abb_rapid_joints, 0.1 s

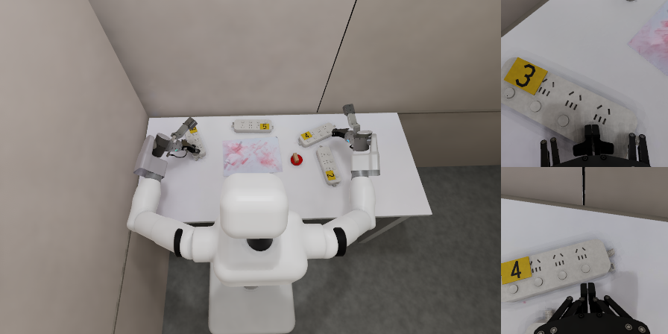R joints 35 41 -14 -66 19 49 33, 622 -409 100, 69 17 -70, 24 -97 0, 0. L joints -35 46 32 -70 -12 37 -50, 563 303 41, 45 -37 -81, -63 -77 -1, 0. Camera -179 31 1250, 46 -1 -89, -1 -100 1
T_ROB_R: MoveAbsJ [34.8,41.1,-14.2,-65.9,19.0,48.8,33.0], vmax, fine, tool0;
T_ROB_R: g_MoveTo 0.0;
T_ROB_L: MoveAbsJ [-35.2,46.1,31.6,-69.7,-11.6,37.3,-49.6], vmax, fine, tool0;
T_ROB_L: g_MoveTo 0.0;

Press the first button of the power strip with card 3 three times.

T_ROB_R: MoveAbsJ [34.7,41.2,-14.3,-65.8,18.9,48.7,33.1], vmax, fine, tool0;
T_ROB_L: MoveAbsJ [-35.7,46.4,31.8,-70.2,-11.4,38.1,-50.2], vmax, fine, tool0;
